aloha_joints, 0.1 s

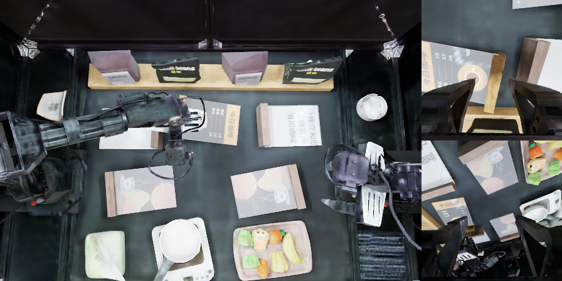R joints -2 -48 37 2 72 13, -5 -251 269, -2 47 -88, -97 21 14, 62. L joints 22 17 9 0 65 108, 154 85 88, -1 1 -100, -5 100 1, 48. Camera 3 -1 865, 14 0 -99, 1 -100 0
[0.376, 0.292, 0.159, -0.006, 1.128, 1.877, 0.77, -0.037, -0.843, 0.639, 0.041, 1.255, 0.220, 1.00]

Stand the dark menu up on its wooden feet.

[0.419, 0.402, 0.011, 0.059, 1.268, 2.059, 0.74, -0.009, -0.931, 0.604, 0.009, 1.443, 0.193, 1.00]
